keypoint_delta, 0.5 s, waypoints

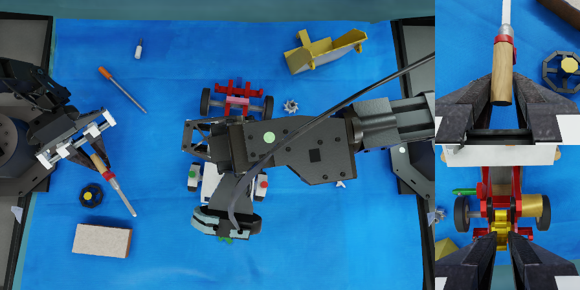R 34 479 121, 3 96 27, -99 -1 14, 9. L -230 606 96, 49 55 -67, -79 -3 -61, 13. Camera 657, 1 97 23, 100 -1 0

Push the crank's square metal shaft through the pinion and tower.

R500500500491500502509501499 L504496500512501509490500493
